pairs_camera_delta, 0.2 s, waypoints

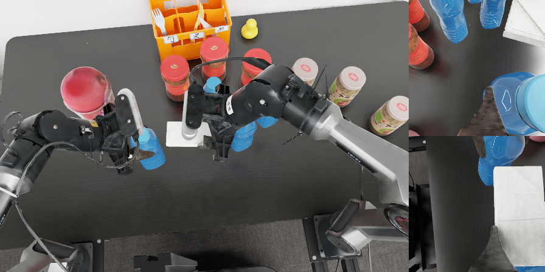R -1 -7 723, -45 28 85, 4 -94 33, 49. L -124 11 753, 58 10 81, 29 90 -33, 54. Camera 895, -1 -34 -94

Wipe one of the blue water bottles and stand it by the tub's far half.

R: position x=+0 y=+0 z=+0 rotation rx=-0.1 ry=+0.0 rz=-0.1 grip=-15 | L: position x=+0 y=-1 z=+0 rotation rx=+0.3 ry=+0.0 rz=+0.2 grip=-15
